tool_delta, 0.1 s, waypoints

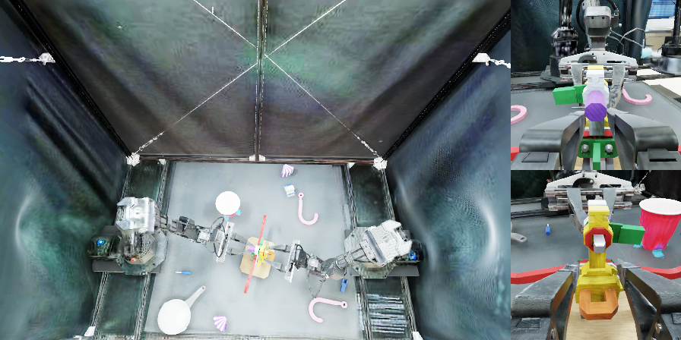R 62 1121 189, -95 12 27, 28 1 96, 36. L -4 1106 207, 97 1 -24, -24 0 -97, 19. Camera 1240, 1 90 44, 100 -1 0

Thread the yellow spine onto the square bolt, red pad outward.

R507496477501501501520 L500498501502499501487
